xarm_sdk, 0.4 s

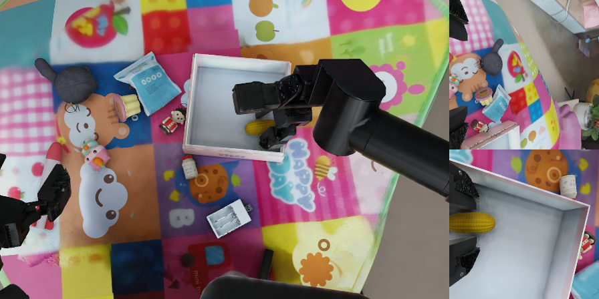R 447 -62 26, -2 34 -94, 100 7 0, 38. L 378 328 246, 79 -22 -57, -28 -96 -1, 82. Camera 160 43 1133, 22 -2 -98, -10 -99 0
right.set_servo_cartesian([447.0, -61.5, 26.2, 179.7, -19.7, 94.0])
right.set_gripper_position(395)
left.set_servo_cartesian([378.1, 328.0, 246.1, -178.8, -55.0, -17.3])
left.set_gripper_position(850)

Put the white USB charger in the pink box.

right.set_servo_cartesian([447.2, -75.0, 66.5, 179.8, -19.7, 94.0])
right.set_gripper_position(399)
